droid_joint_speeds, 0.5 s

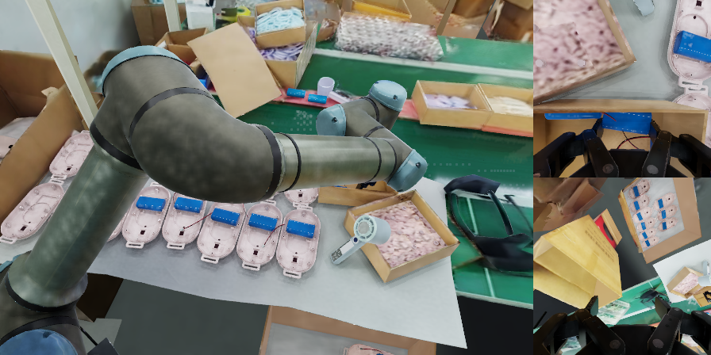R joints 45 -128 110 -95 -71 -41, 370 -362 428, 48 -2 -87, 0 100 -2, 87. L joints 74 -46 72 -110 -88 -56, 728 252 26, -10 8 -99, -64 76 13, 71. Camera 147 1 749, 48 45 -75, 69 -73 1

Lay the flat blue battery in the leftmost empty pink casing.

[0.00, 0.00, 0.00, 0.00, 0.00, 0.00, 0.00, 0.01, -0.04, -0.08, 0.13, 0.00, 0.01, 0.33]
